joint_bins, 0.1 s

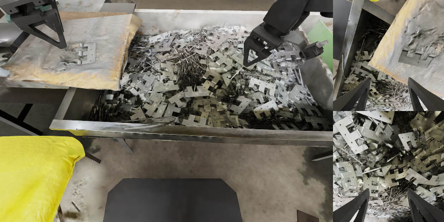R joints -101 47 115 -100 83 9 -67, 567 -227 212, 8 5 -100, -66 75 -1, 61. L joints 114 -54 -116 98 -81 25 77, 534 265 304, 4 -8 -100, 91 42 0, 60. Torso joints 187. Base. Camera 219 23 503, 51 0 -86, 0 -100 0

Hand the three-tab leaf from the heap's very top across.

128 128 128 128 128 128 128 158 128 128 128 128 128 128 128 155 128 132 128 128
